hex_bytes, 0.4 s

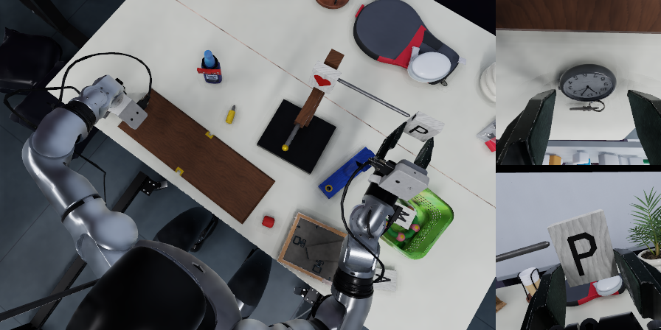R 279 553 177, 49 -19 85, 87 1 -50, 44. L -343 817 343, -33 92 22, -58 -1 -81, 54. Camera 833, 0 98 22, 100 0 0

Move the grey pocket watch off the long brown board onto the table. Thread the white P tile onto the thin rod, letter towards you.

7F07408027EC7FA7FD7E8800800800800800800528
